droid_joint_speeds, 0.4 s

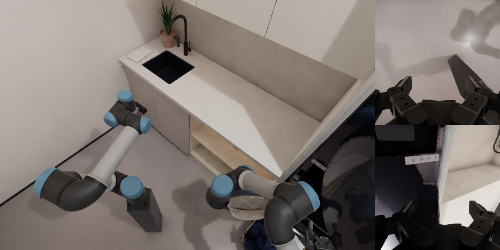R joints -333 -51 77 0 -58 -23, -222 -663 1093, 92 -12 36, 18 97 -14, 85. L joints -204 -116 116 -89 -89 17, 326 255 1067, -2 2 -100, -66 -75 0, 85. Camera -414 -53 2114, 59 -1 -81, -1 -100 0

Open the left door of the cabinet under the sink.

[-0.09, -0.11, 0.18, -0.09, -0.02, 0.02, 0.00, 0.00, 0.00, 0.00, 0.00, 0.00, 0.00, 0.00]
